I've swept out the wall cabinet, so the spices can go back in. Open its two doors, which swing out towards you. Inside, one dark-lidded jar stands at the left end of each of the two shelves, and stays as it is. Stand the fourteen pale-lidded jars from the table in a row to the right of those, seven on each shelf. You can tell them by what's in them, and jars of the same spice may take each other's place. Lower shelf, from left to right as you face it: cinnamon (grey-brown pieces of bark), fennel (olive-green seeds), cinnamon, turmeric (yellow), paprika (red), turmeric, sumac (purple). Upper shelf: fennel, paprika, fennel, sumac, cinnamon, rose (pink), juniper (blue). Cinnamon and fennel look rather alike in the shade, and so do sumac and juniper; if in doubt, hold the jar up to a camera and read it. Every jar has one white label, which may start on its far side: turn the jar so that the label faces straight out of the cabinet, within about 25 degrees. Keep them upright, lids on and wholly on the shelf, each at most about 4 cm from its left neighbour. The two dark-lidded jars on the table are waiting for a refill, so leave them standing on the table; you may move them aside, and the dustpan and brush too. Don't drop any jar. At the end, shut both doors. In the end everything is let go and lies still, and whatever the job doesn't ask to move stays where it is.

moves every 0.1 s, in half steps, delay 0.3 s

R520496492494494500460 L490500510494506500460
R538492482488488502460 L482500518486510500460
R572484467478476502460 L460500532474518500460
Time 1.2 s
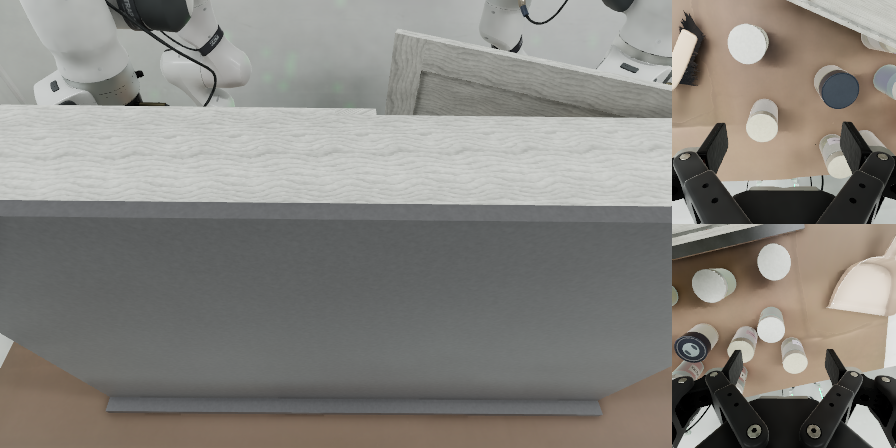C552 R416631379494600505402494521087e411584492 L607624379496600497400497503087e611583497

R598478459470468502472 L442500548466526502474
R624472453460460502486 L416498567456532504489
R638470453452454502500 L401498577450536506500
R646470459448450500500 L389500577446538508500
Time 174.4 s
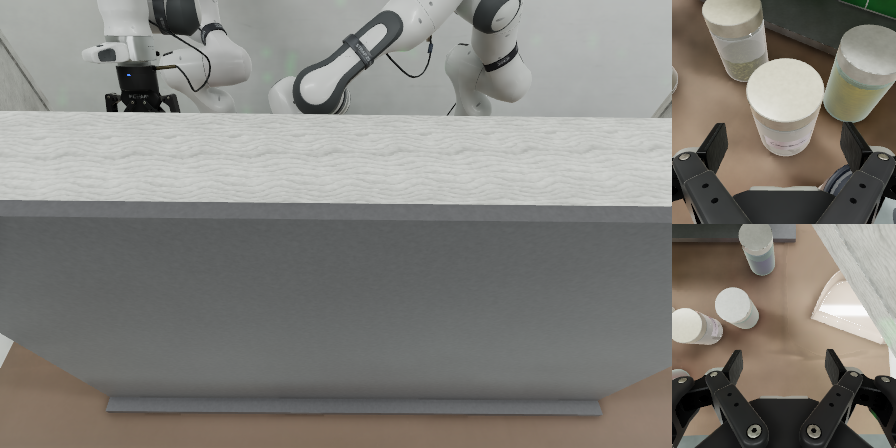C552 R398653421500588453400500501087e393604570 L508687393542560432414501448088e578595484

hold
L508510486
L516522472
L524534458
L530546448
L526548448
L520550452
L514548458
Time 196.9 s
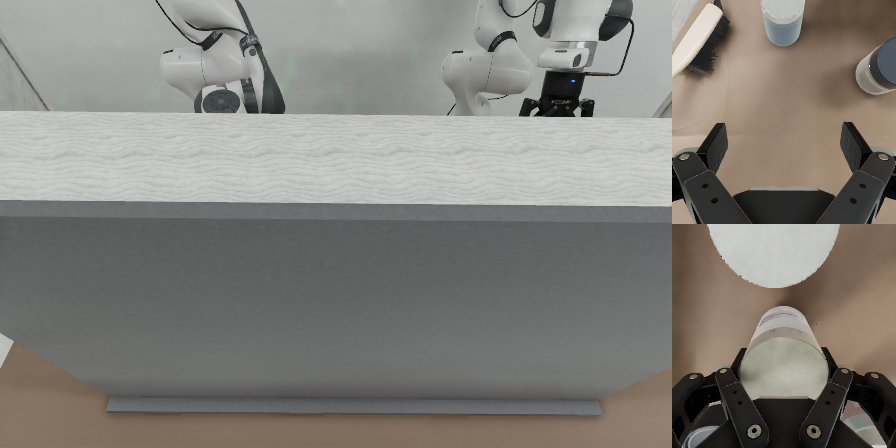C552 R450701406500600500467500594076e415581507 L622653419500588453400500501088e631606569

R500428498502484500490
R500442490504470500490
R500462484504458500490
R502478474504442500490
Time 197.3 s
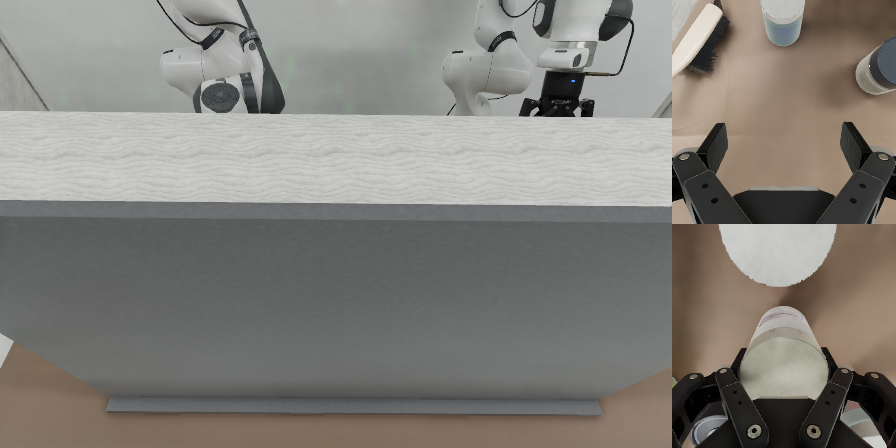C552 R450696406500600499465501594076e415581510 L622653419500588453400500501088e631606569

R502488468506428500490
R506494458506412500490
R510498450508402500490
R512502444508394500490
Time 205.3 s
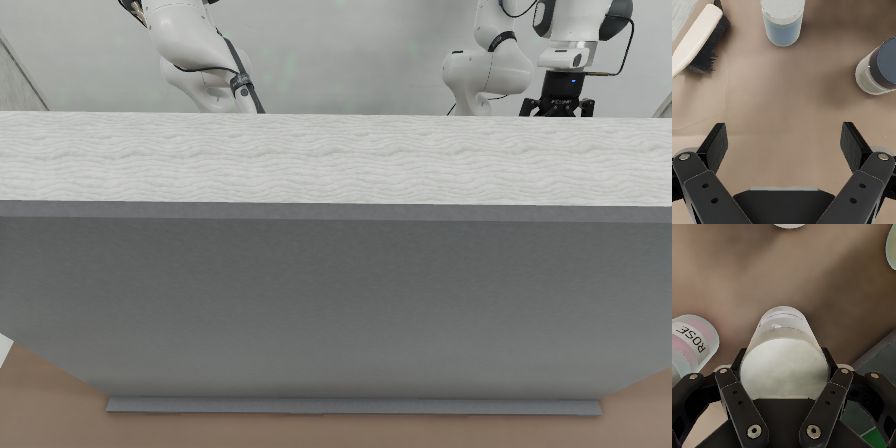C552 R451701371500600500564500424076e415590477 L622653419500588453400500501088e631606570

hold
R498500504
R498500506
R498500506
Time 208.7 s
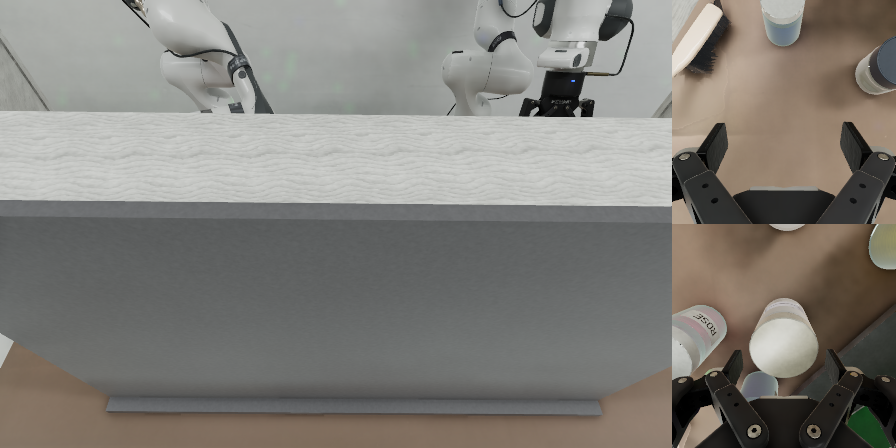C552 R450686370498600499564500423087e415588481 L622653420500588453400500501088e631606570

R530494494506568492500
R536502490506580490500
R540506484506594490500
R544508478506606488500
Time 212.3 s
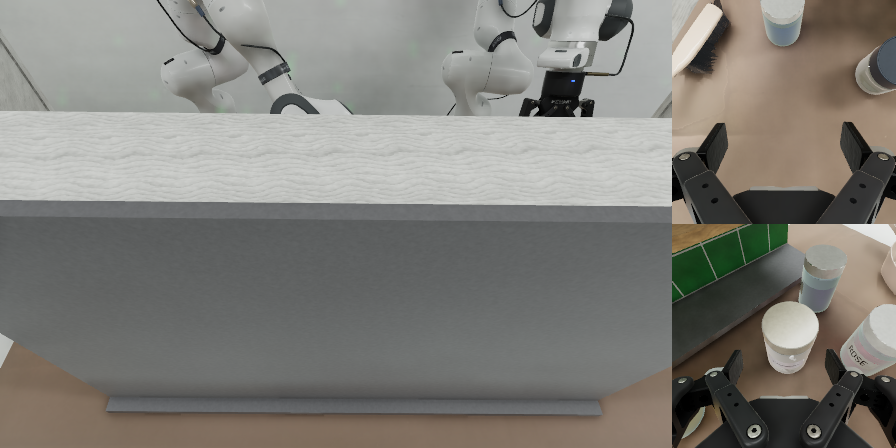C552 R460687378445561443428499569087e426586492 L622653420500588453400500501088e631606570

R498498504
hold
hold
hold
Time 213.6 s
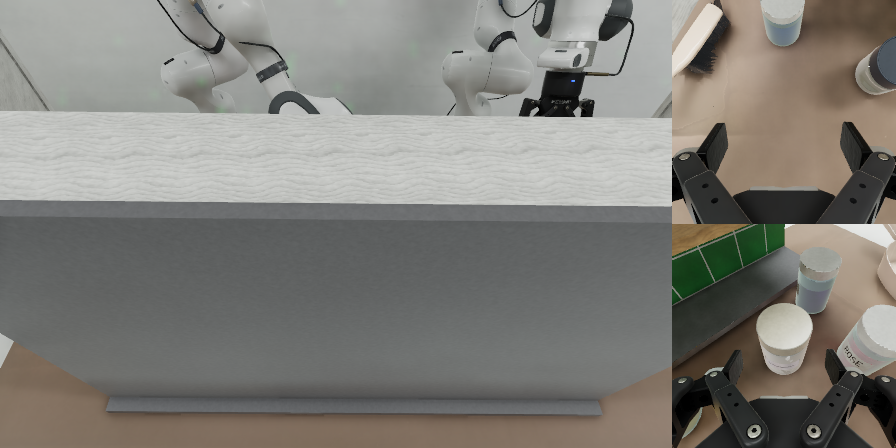C552 R458687379444560442428500569087e425585493 L622653420500588453400500501088e631606570

R472556450
R478552454
R484544458
R486538460
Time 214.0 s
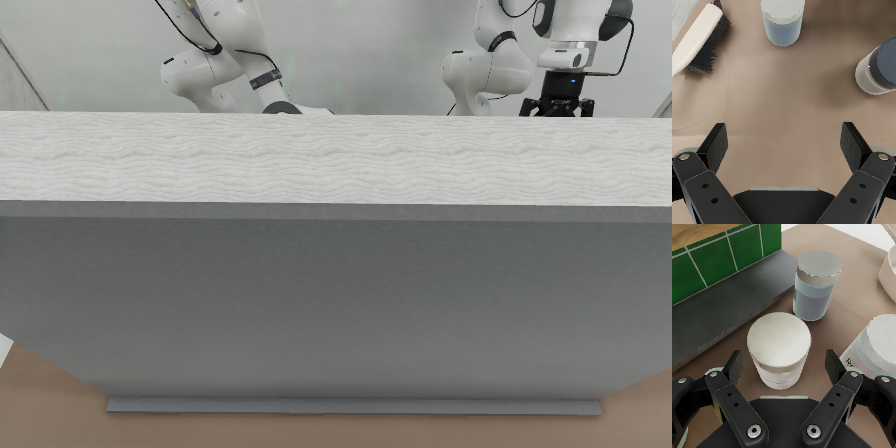C552 R452691375443559443428499570087e426586490 L622653420500588453400500501088e631606570

R486536460
R490530464
R496524470
R502518474
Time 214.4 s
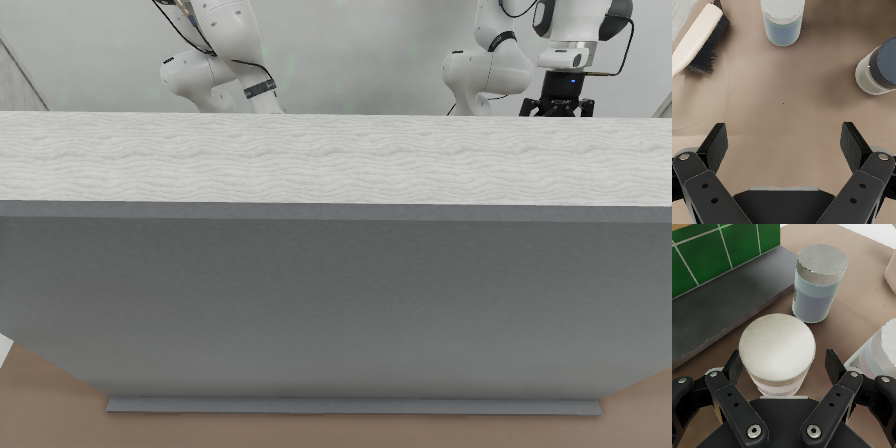C552 R448695372443559443428499570087e426587487 L622653420500588453400500501088e631606570

R506516476
R506514476
R506514476
R504514478
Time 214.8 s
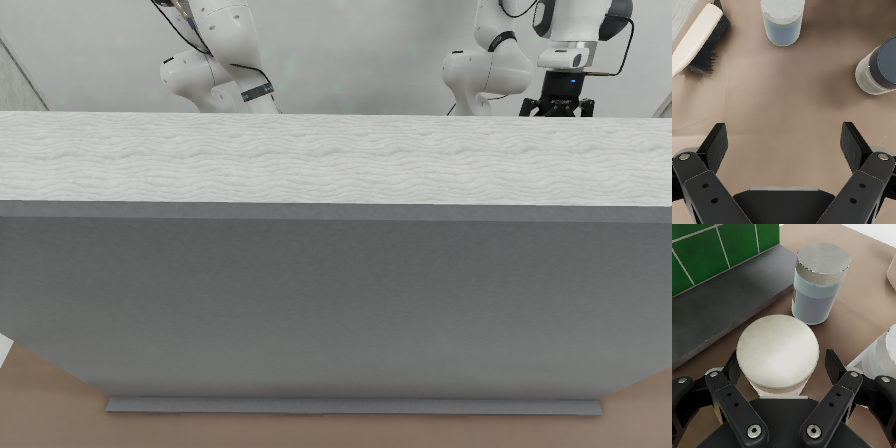C552 R447697371443559443428499570087e426588486 L622653420500588453400500501088e631606570

R504512482
R502506490
R502502496
hold
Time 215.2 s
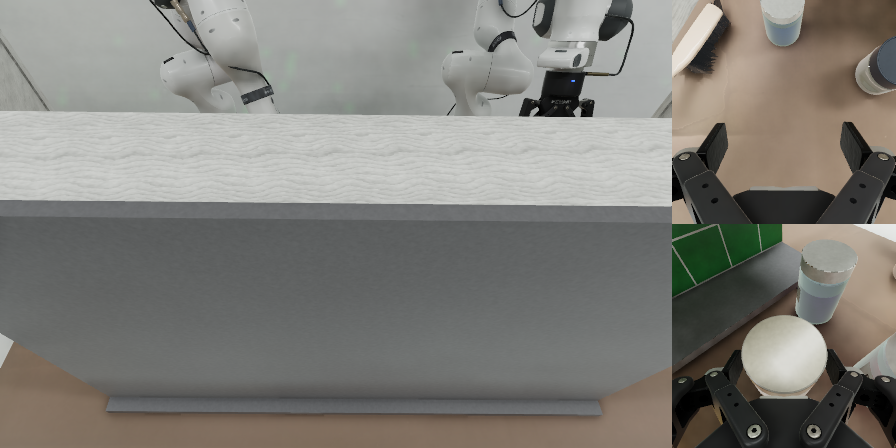C552 R447698368444560443428500570087e427589484 L622653420500588453400500501088e631606570

R500494504
R500494504
R500494504
R500494504
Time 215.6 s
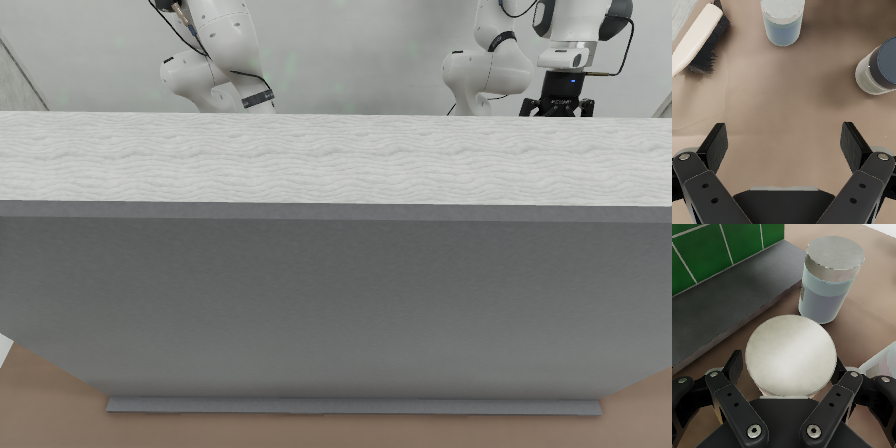C552 R447699367444560443428500570087e427589483 L622653420500588453400500501088e631606570

R500494504
R500494504
R500494504
R500494504
R500494504
R500496504
R500498504
R500500506
R498502506
R498502506
R498502506500500500460
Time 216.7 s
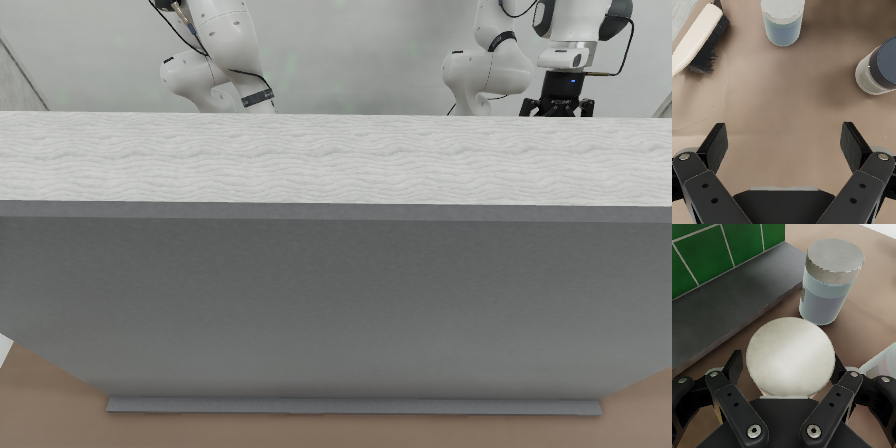C552 R448698367445560443428500570087e427589483 L622653420500588453400500501088e631606570

R498502506500500500460
R498502504500500500460
R498502502500502500460
R498502502500502500460
R498502502500502500460
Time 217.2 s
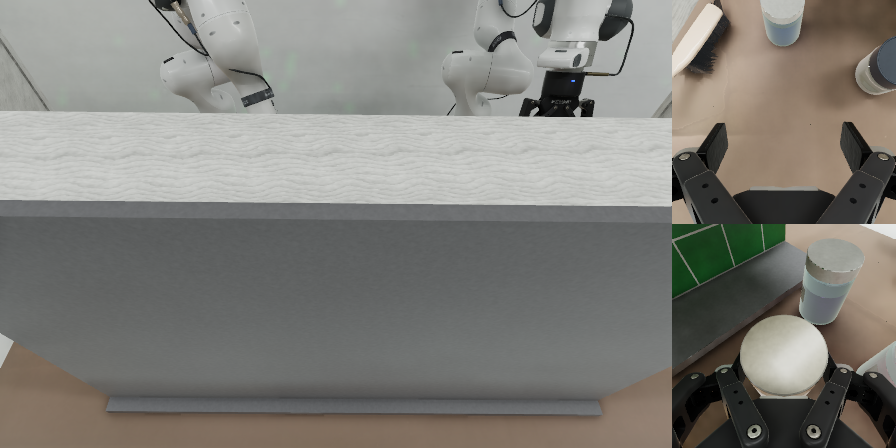C552 R448698367445560443428500569075e427589483 L622653420500588453400500501088e631606570

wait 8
R498476500
R500450500
R508408492500494500490
R518370484500488498490
R530338472502478498490
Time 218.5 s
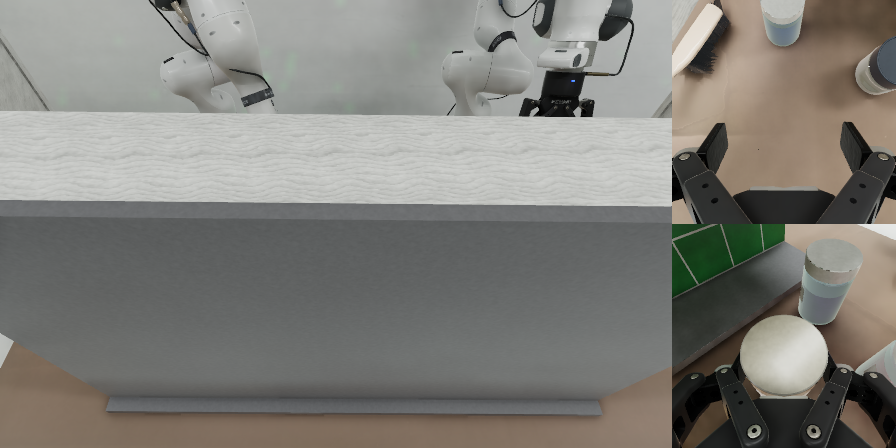C552 R447698367444560443428500569075e427589484 L622653420500588453400500501088e631606570

R540322462502472498490
R546320454502468498490
R550324448500464498490
R552330446502462498490
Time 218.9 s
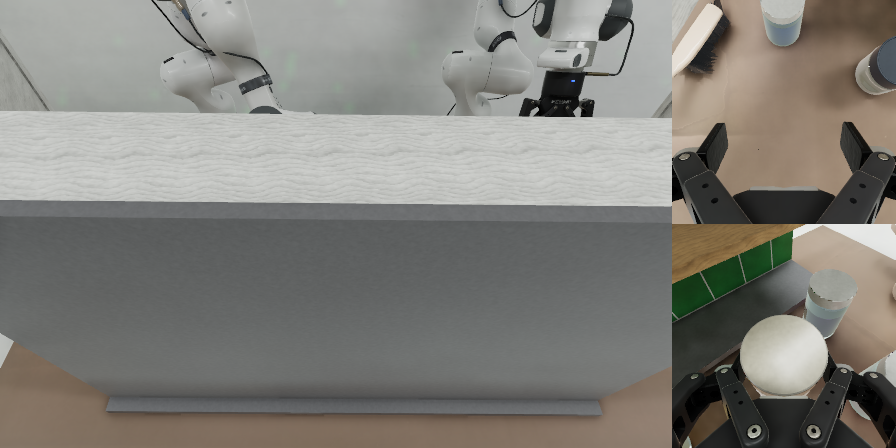C552 R449684366447560439424499565075e423586490 L622653420500588453400500501088e631606570

R554332444502462496490
R554330444502462496490
R556326444500462498490
R556324446498460498490
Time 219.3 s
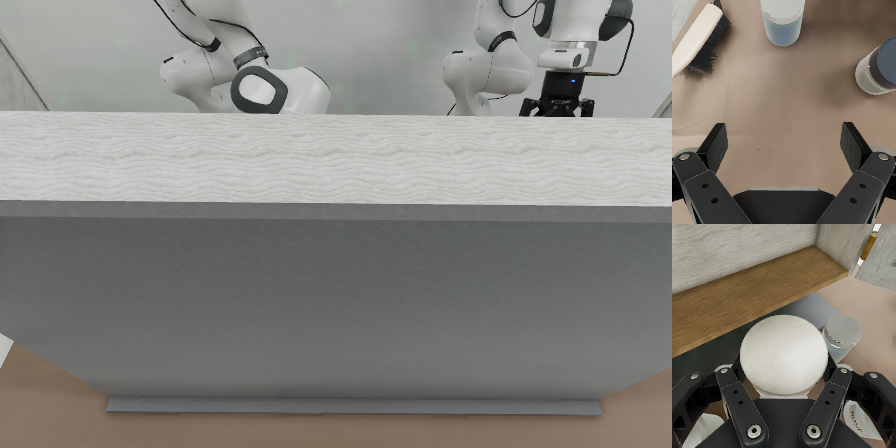C552 R455659360458560432414499552075e418583498 L622653420500588453400500501088e631606570

R556324448498460498490
R554322450498458498490
R552318452498458498490
R550322458496458498490
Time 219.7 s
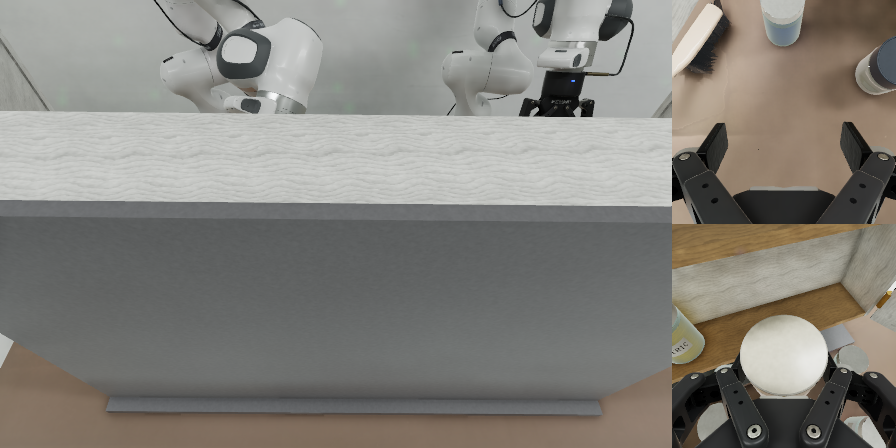C552 R462637355471561426407499536075e416582501 L622653420500588453400500501088e631606570

R546328464496458498490
R540352474494464498490
R534374480494468498490
R524414482494478498490
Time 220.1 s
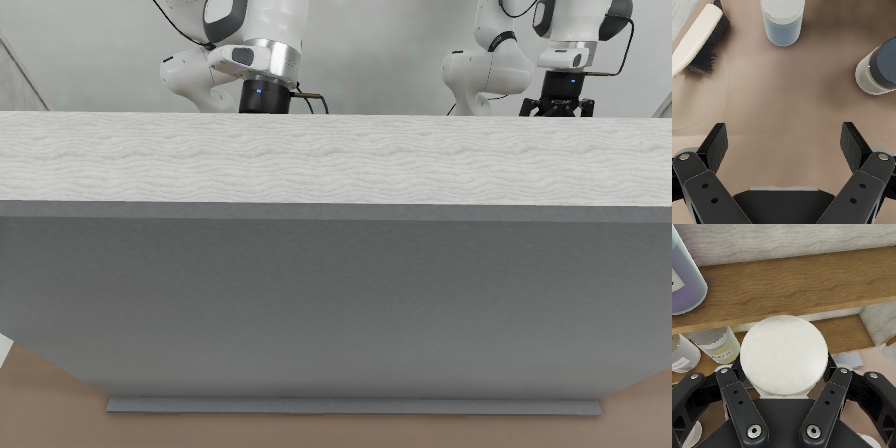C552 R469614351486562423401499517075e415582502 L622653420500588453400500501088e631606570

R516444484494486498490
R510462484496490498490
R508470484496492498490
R508470484496492498490
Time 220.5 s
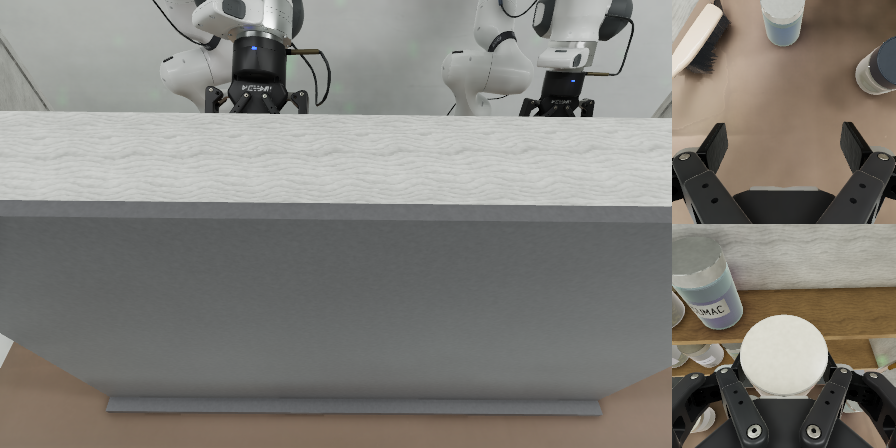C552 R473600351496562422400499504075e415582502 L622653420500588453400500501088e631606570

R508468484496494498490
R506472484496494498490
R506480486
R506492488
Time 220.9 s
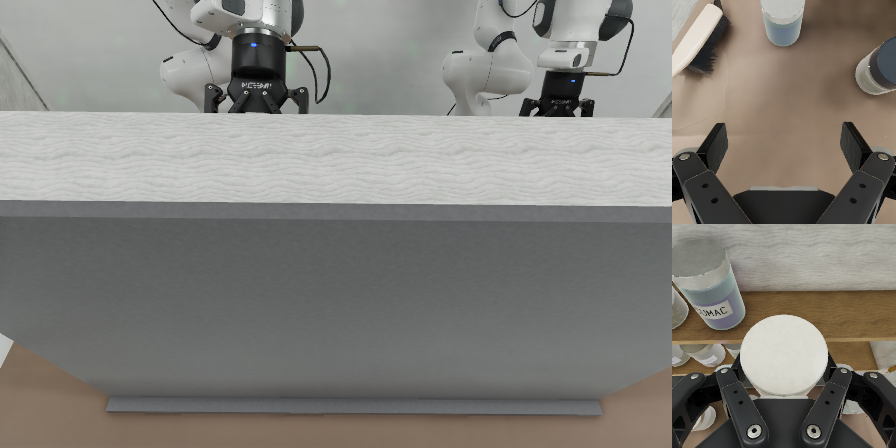C552 R473599351497562421400499503075e415582502 L622653420500588453400500501088e631606570

R506500490
R506504492
R506504496
hold
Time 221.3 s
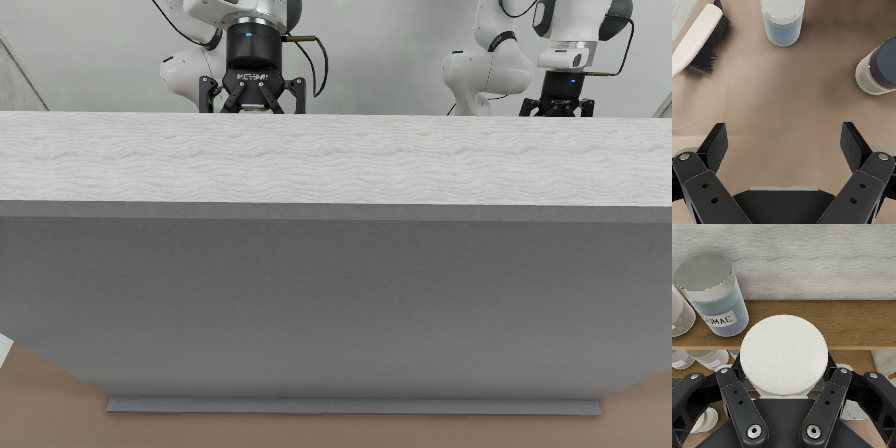C552 R473595349500560420400500501075e415582501 L622653420500588453400500501088e631606570

hold
R500498504
R498498504
R498500504
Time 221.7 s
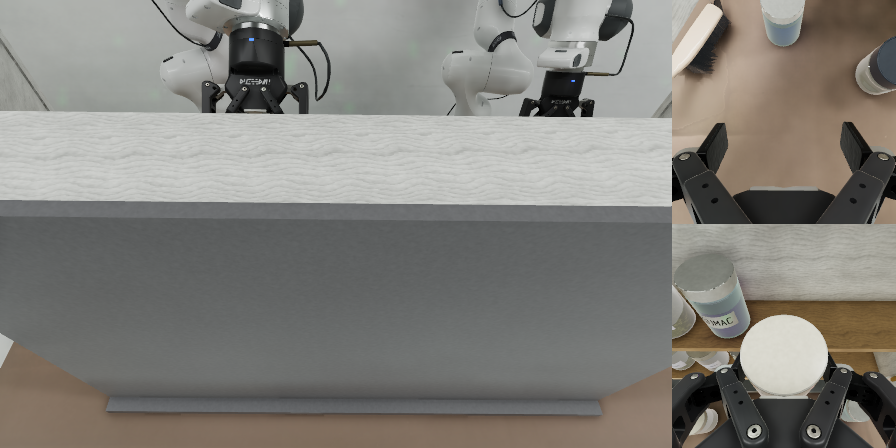C552 R474596348500561420400500500075e416582500 L622653420500588453400500501088e631606570

R498500504
R498500504
R498500504
R498500504
R498500504
R498500504
R496500504
R496500504
R496502480
R498502456
R498502430
R501504408
R505506392
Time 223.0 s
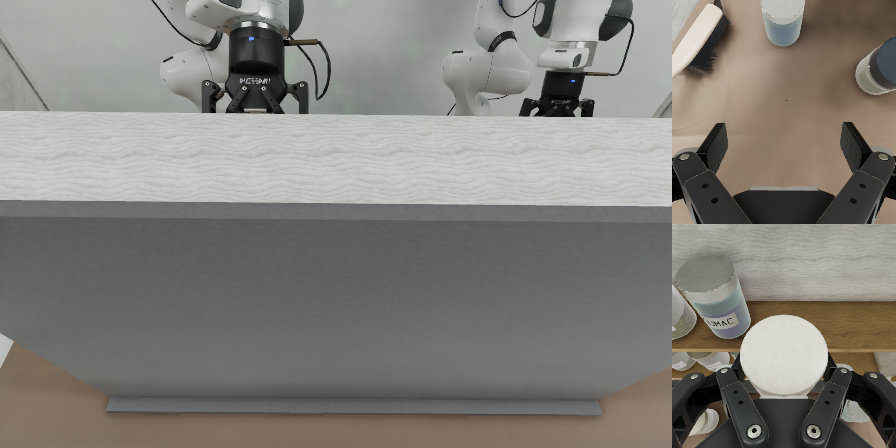C552 R474595348500561420400500500075e416582499 L622653420500588453400500501088e631606570

R507506384
R507506384
R507504386
R505502394
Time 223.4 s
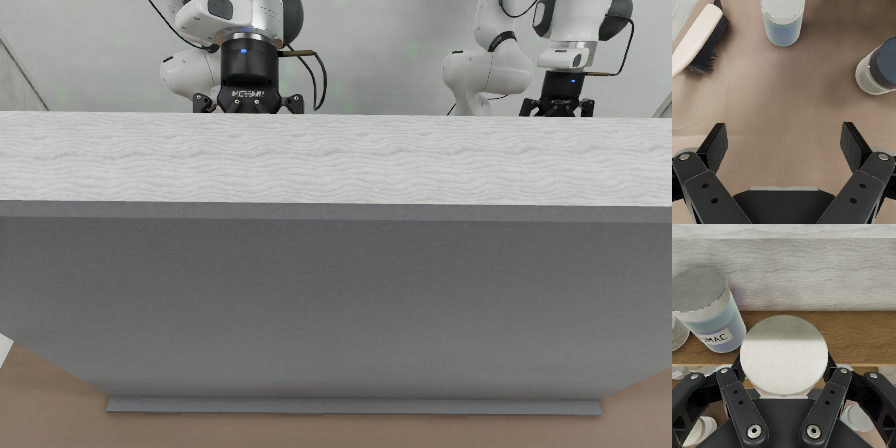C552 R473596339500561421400501500075e419584493 L622653419500588453400500501088e631606570

R503502402
R501504428
R500508452
R500512470
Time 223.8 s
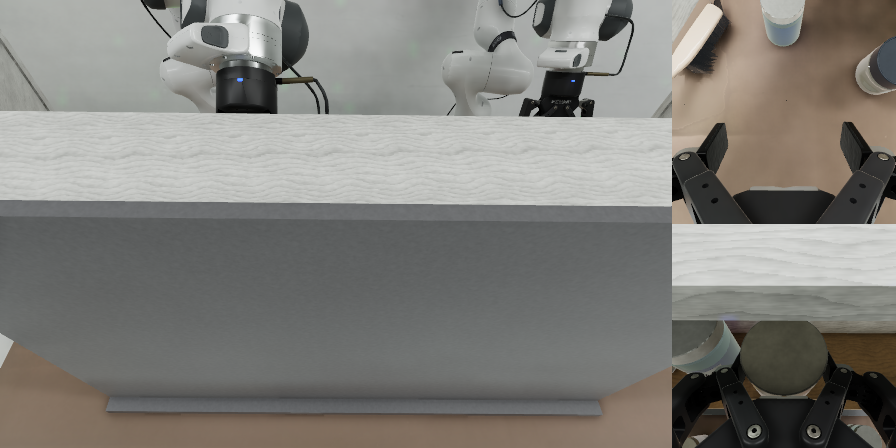C552 R474597324500561420400501500075e424590480 L622653419500588453400500501088e631606570

R498512484
R496508488
R496508488
R496508488
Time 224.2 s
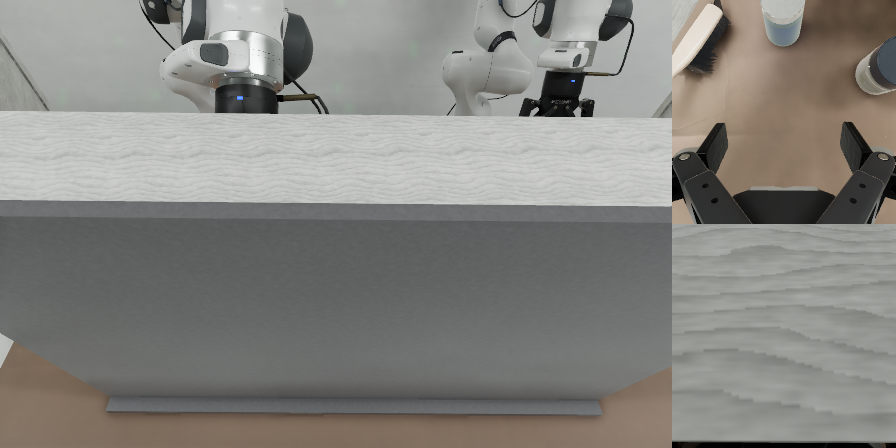C552 R474597320500560420400500500075e426593475 L622653419500588453400500501088e631606570

R496508488
R496508488
R496506488
R498504490
R500502494
R504502498
R504502500
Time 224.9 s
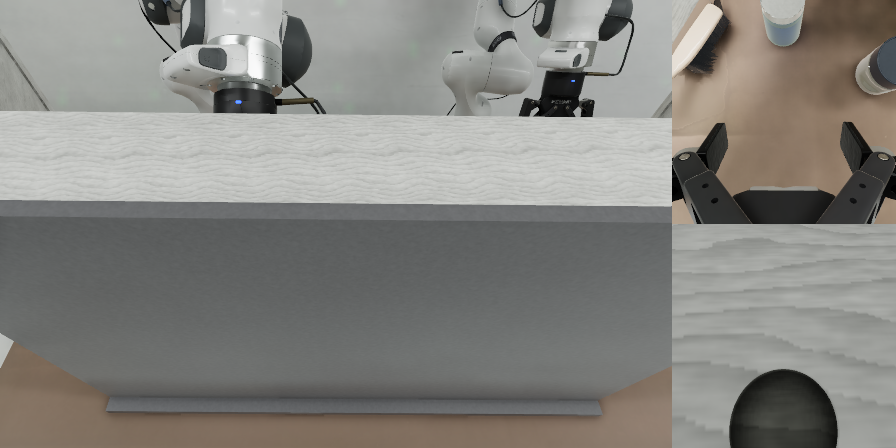C552 R474598319499560420400500501075e426593474 L622653419500588453400500501088e631606570

hold
hold
hold
hold
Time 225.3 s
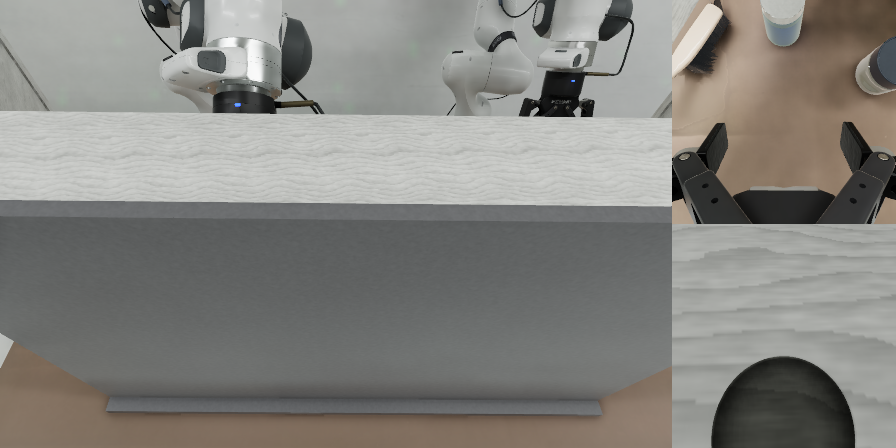C552 R474598318500560420400500501075e426594473 L622653419500588453400500501088e631606570

R500502502500500500514
R500502502500500500512
R500502502500500500512
R500502502500500500510
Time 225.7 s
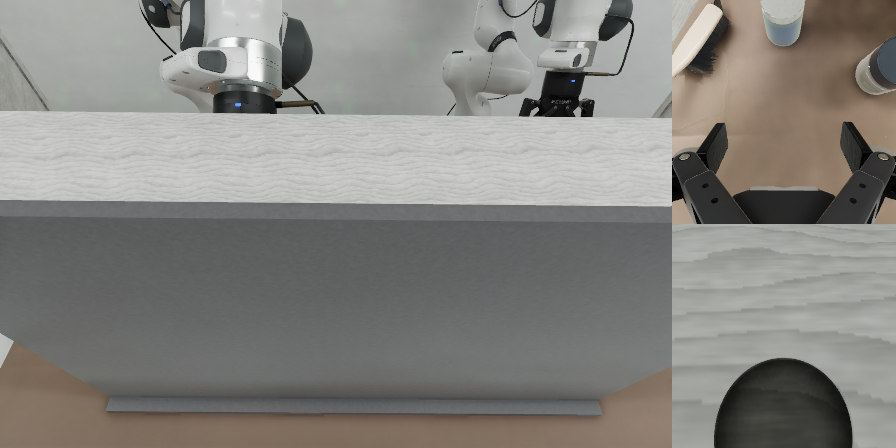C552 R474598318500560420400500500075e426594473 L622653419500588453400500501088e631606570

R498504502
R498506502
R498506502
R498506502
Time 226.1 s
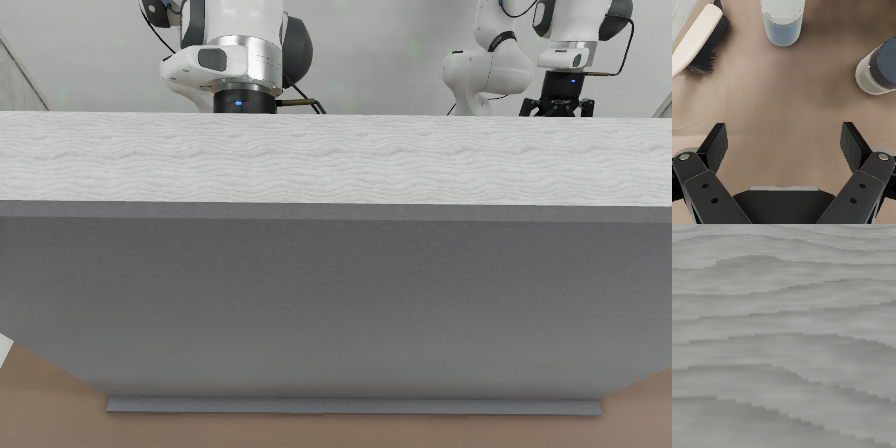C552 R474598318500560420400500500087e426594473 L622653419500588453400500501088e631606570

R498506502
R498506502
R498506502
R498504502
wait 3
R496492510
R496486518
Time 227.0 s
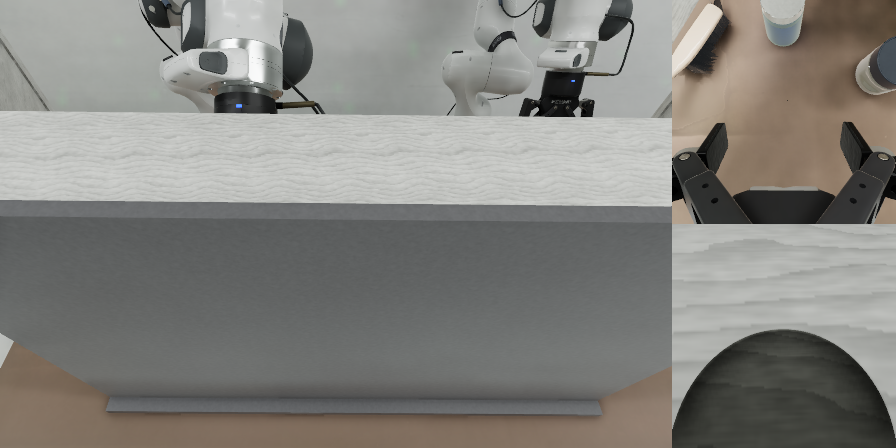C552 R474599318500561420400500500087e426594473 L622653419500588453400500501088e631606570

R496478528
R496474538
R498470544
R500472550
R500464566
R501456580
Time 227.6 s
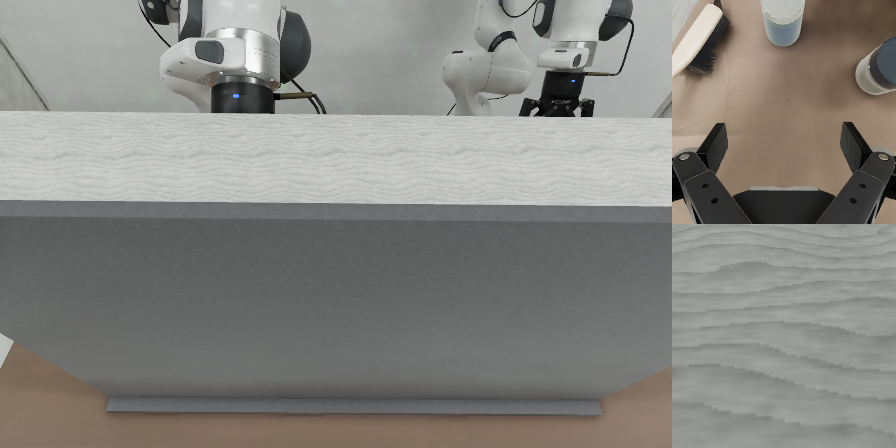C552 R473596320500560420400500500087e426593475 L622653419500588453400500501088e631606570

R497456590504506502500
R491460594504512502500
R479488584508522502500
R470514570508530502500
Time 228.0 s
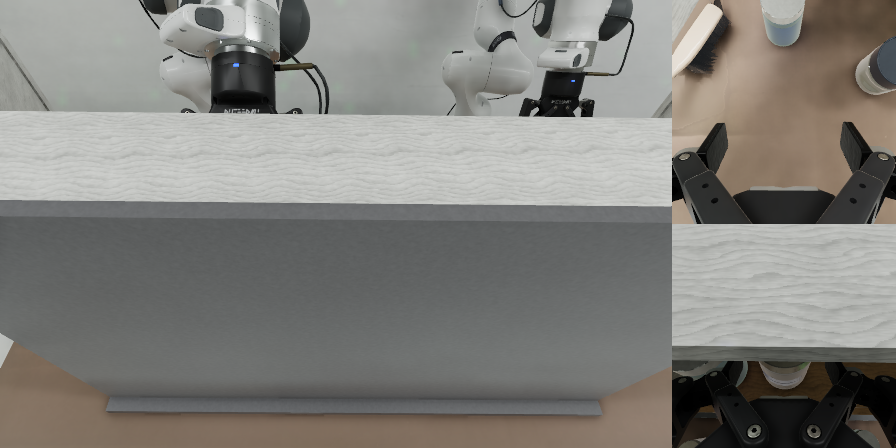C552 R474590327502560420400501499087e424590481 L622653419500588453400500501088e631606570

R458548558512540502500
R450570550514550502500
R444586548514556500500
R442590548512560500500
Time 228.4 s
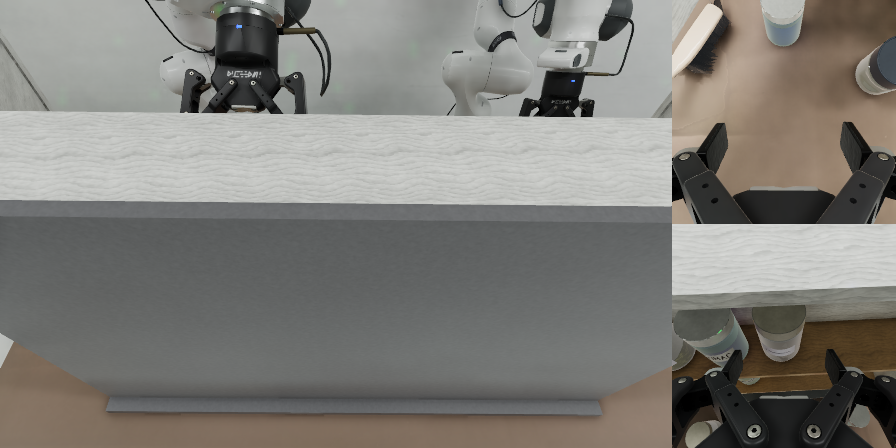C552 R472588339495564423400502508087e422586488 L622653419500588453400500501088e631606570

R442590552510562498500
R440590554508564498500
R440590556504564498500
R442590556502564500500
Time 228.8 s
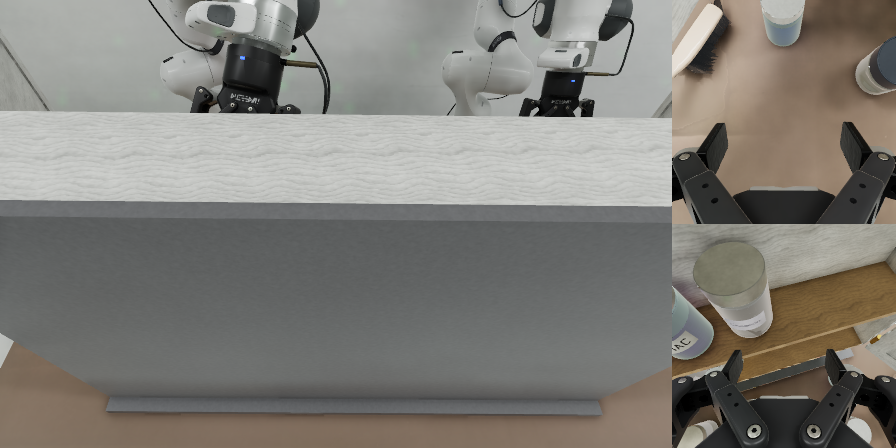C552 R465602346477572434406501533087e422585490 L622653419500588453400500501088e631606570

R444594558500564502500
R444596560498564504500
R448598558494564506500
R450600556492564508500
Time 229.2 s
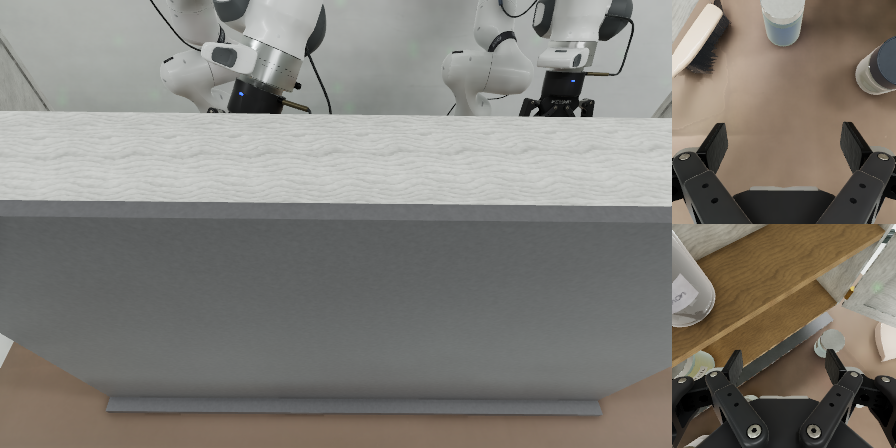C552 R458619354461577449421500561087e423585490 L622653419500588453400500501088e631606570

R452602556492564510500
R454604554490564512500
R456606554490564516500
R460608554490564518500
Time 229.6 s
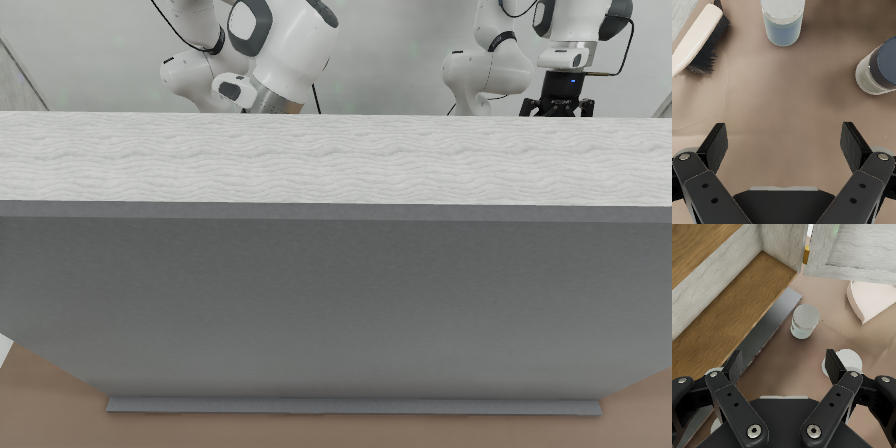C552 R450636365448578466444499583087e424586490 L622653419500588453400500501088e631606570

R464610554490562520500
R468612554490562522500
R472616556492560524500
R474618560494560524500
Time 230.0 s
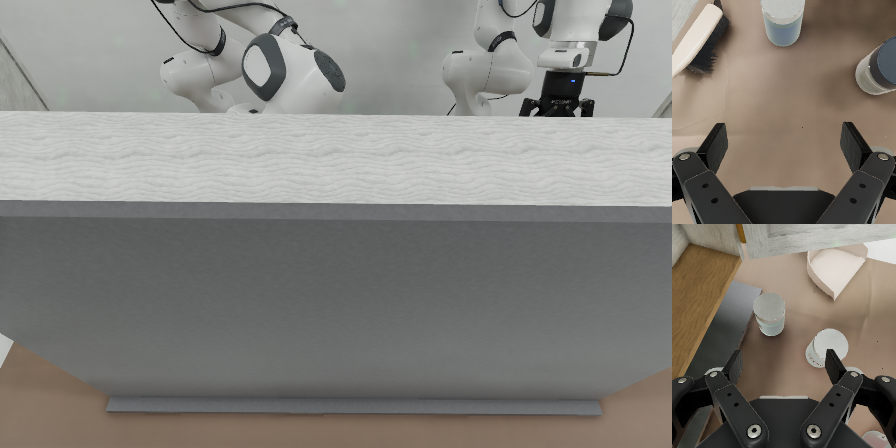C552 R444654375436575485474497597087e426587487 L622653419500588453400500501088e631606570

R480610556496558522500
R482602552498554520500
R486578538498544516500
R488558528498536514500
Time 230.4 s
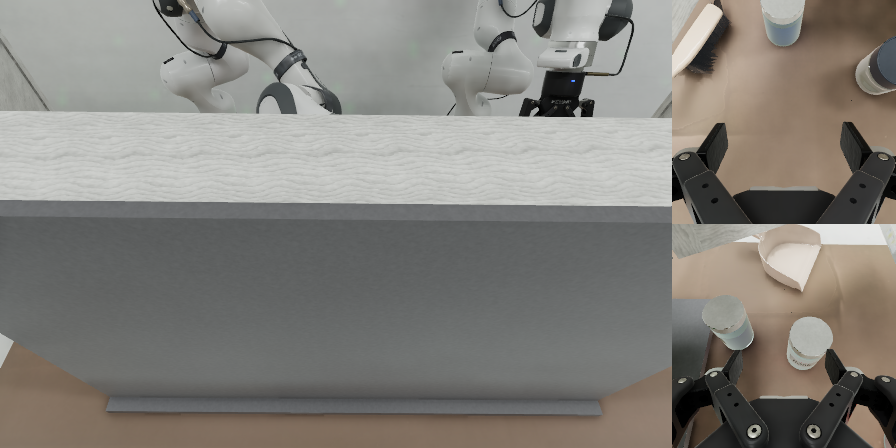C552 R438675386426566507507498600087e431592479 L622653419500588453400500501088e631606570

R496530512496524510500
R502508502496516506500
R506494494496512504500
R508488492494510504500
